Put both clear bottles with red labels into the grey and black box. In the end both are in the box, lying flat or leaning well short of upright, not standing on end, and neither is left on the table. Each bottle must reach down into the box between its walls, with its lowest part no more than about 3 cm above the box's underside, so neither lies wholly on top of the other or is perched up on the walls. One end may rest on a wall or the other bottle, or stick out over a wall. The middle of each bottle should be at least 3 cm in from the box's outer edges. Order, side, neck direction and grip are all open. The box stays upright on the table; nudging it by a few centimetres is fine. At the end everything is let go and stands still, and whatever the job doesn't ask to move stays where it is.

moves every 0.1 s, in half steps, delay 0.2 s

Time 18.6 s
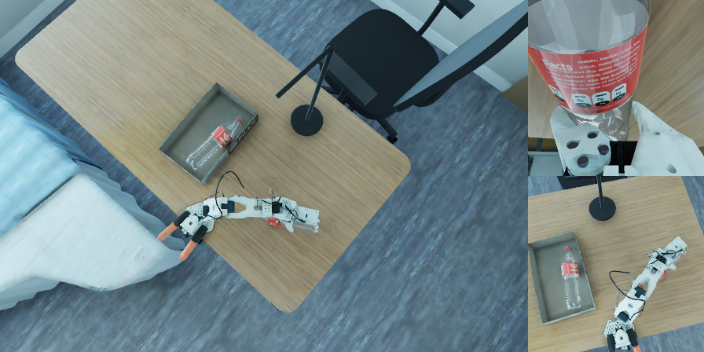C578 R526788276549587498522490597062

R498504504501498502460
R496496505
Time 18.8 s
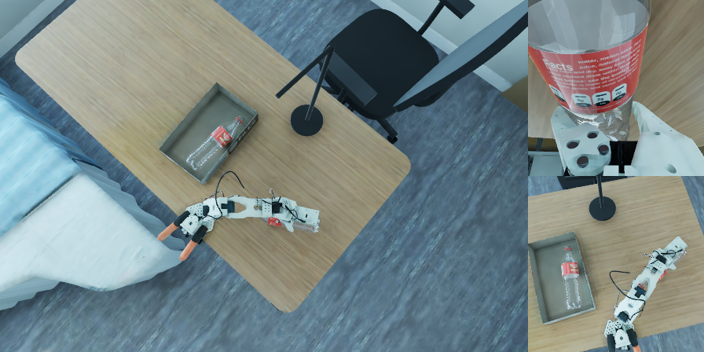C578 R526788276549587498522490597061

R496486508
R491472518501496502490
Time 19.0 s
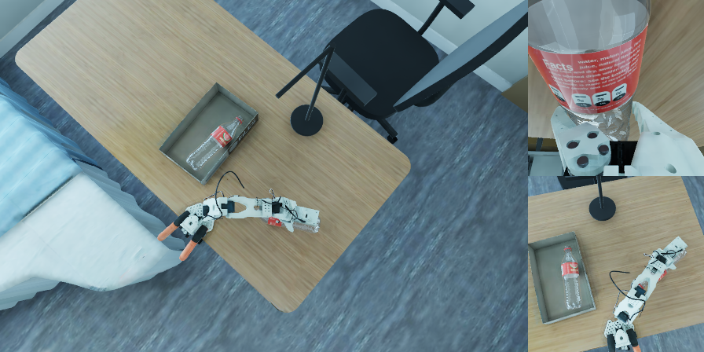C578 R526788276548587498522490597061

R489462527501494502490
R486458544501488502490
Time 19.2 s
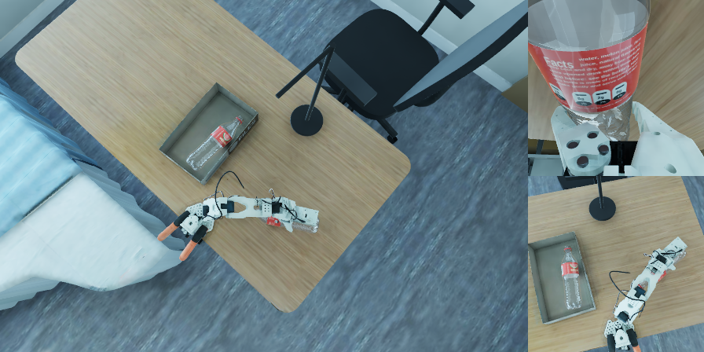C578 R525788276546589498522491597061

R486454554503486498490
R490468541503490498490
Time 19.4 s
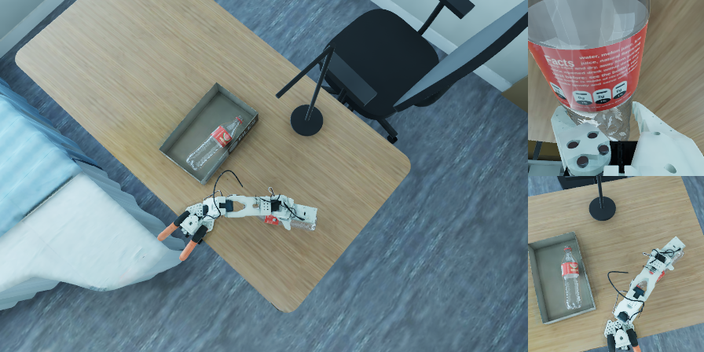C578 R523786279542591499520491598061

R494480523
R495488518503498501490
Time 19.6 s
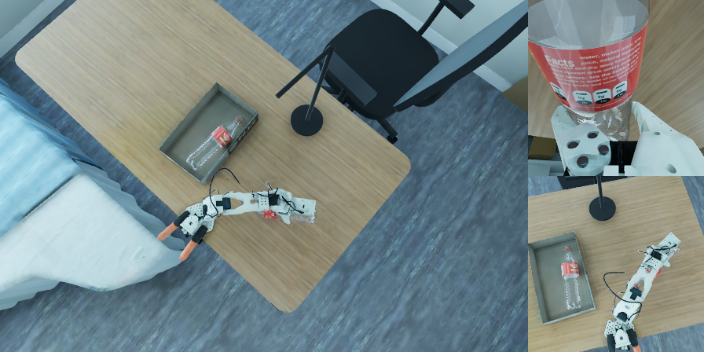C578 R521782283542591502515491598061

R495486521
R495488518502496499490
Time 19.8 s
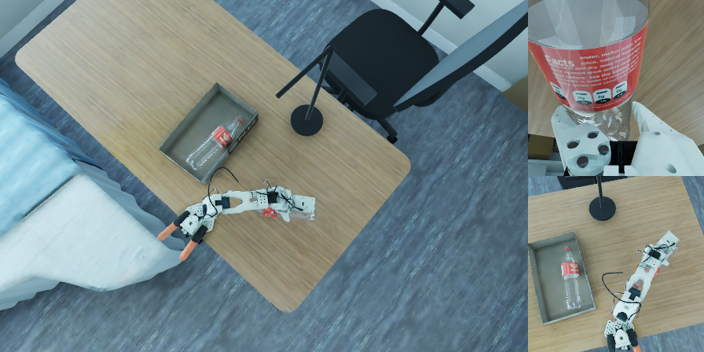C578 R521781285542591503514491599061

R496490515
R497490514
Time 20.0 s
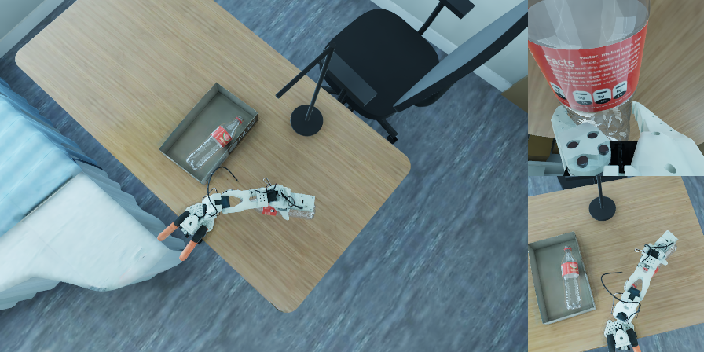C578 R520780286541591503513490599061

R498492511
R500492507
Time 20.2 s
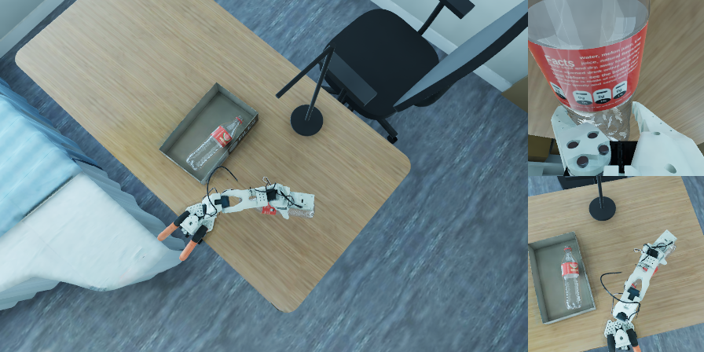C578 R520780287541591504513490599061

R498494508
R498494508
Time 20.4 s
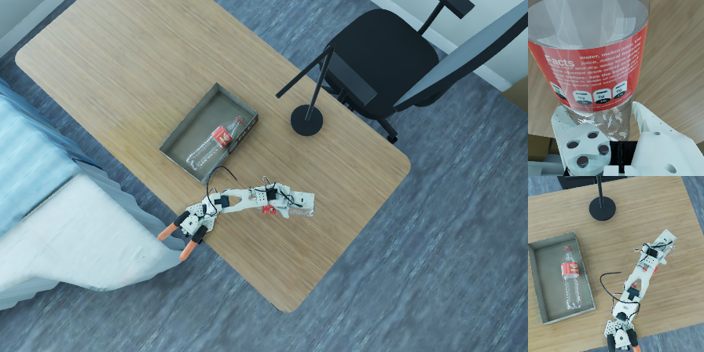C578 R520780287541591504512490599061

R499494506
R499494506
R500496507
R499496506
R499496506
R500496507
R499496506
R497496507
R500496507
R499498506
R499496506
R499496506
R498496508
R499496506
R499496506
R499496506
R499496506
R500496507
R500496507
R499496506
R499496506
R492492520502496499490
R487488534503494501490
R476482553506488501490
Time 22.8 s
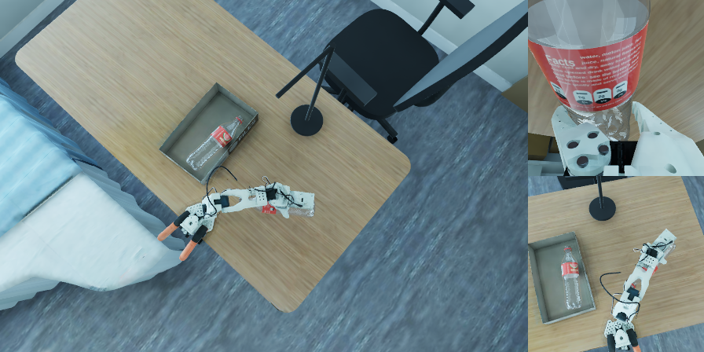C578 R520779287542591504512490599061

R468482563506486501490
R475484549504488499490
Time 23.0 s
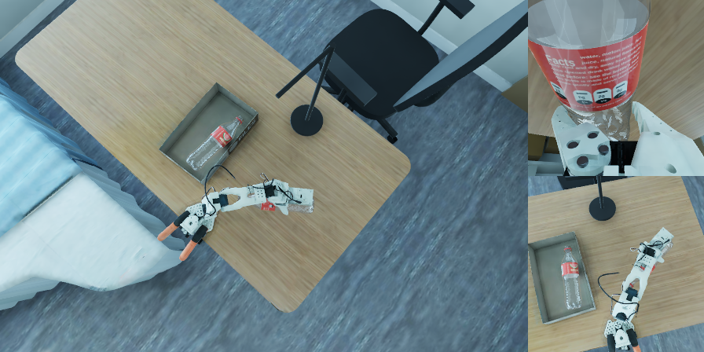C578 R519778291542591506509489599061

R471490547504488502490
R464486557505488504490
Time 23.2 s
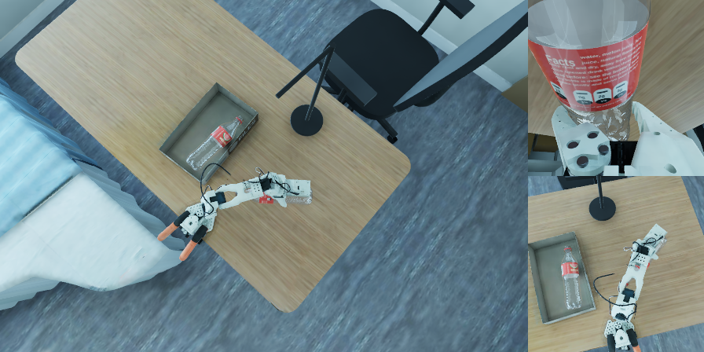C578 R517775297543590511504486599061

R460482565505484504490
R457484561507484503490
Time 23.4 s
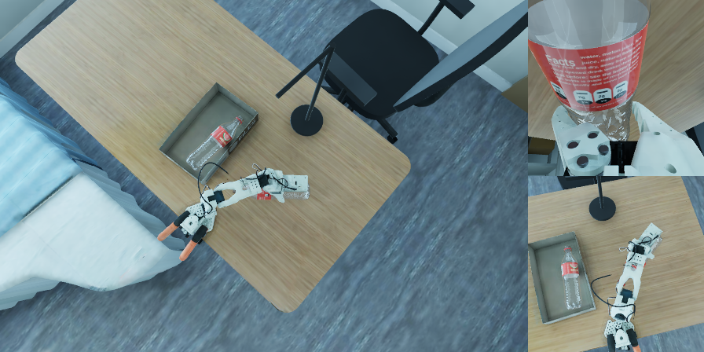C578 R514774301542590513501485599061

R456482562508484502490
R456482560508484502490
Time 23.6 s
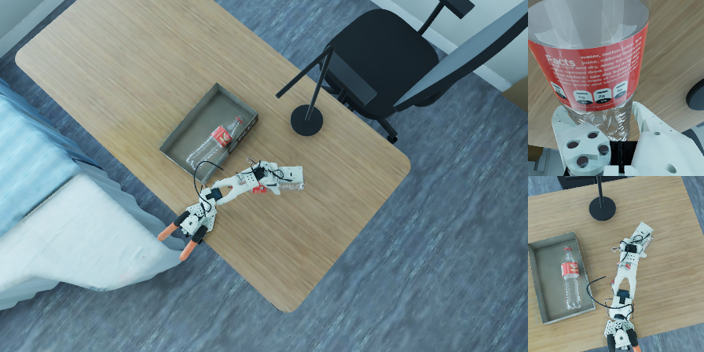C578 R510773307539591516496484599061

R453486559507484503490
R451486559507482503490
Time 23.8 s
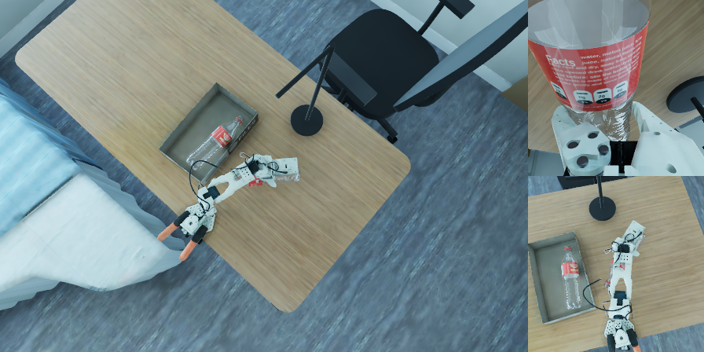C578 R506772313537591521491482598061

R453484559508482502490
R452482557510484500490
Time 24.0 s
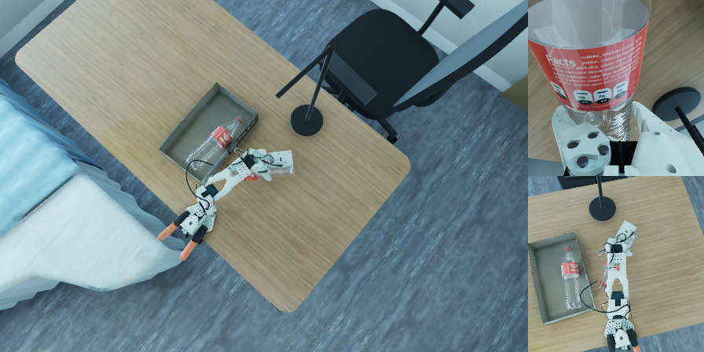C578 R501771318534591524486480597061

R448484558510482500490
R447488554508482502490
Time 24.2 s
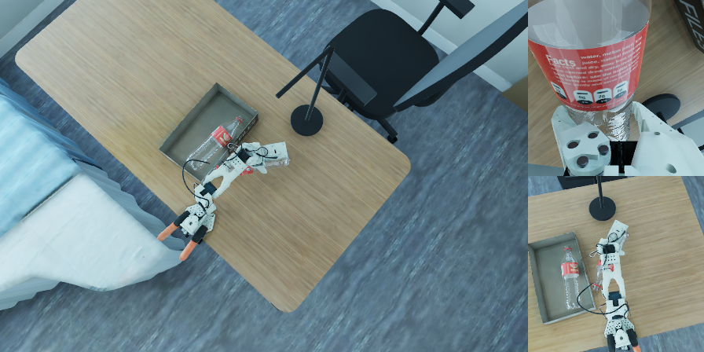C578 R497770324532590528480478595061

R447490554508482502490
R444490553511482502490
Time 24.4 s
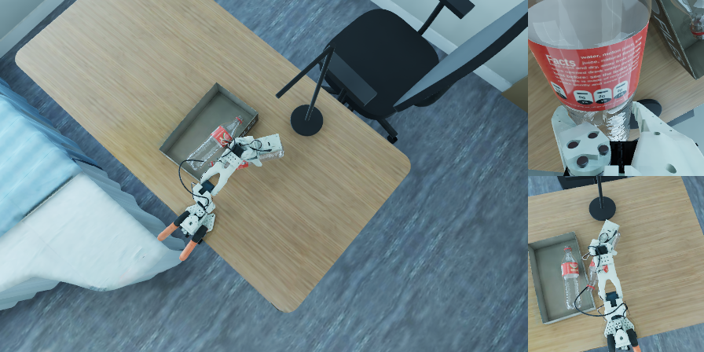C578 R492768330531589533474475593061

R443490551510482500490
R443492551508482502490
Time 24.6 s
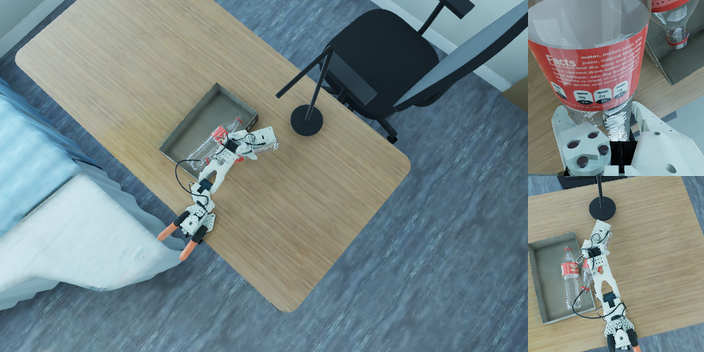C578 R487767335529588538469471591061

R440494551509482503490
R441496548511482502490
